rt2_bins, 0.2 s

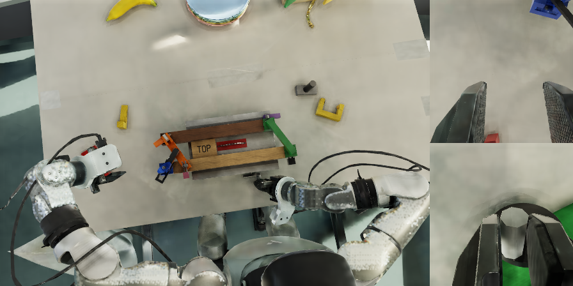R 183 -22 39, 24 50 -83, -2 86 51, 14. L 250 314 163, 15 -48 -87, -96 -29 0, 31. Camera 176 101 833, 16 -2 -99, -10 -99 0

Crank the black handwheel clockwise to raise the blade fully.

0 129 127 124 128 128 128 221 128 128 128 128 128 128 156
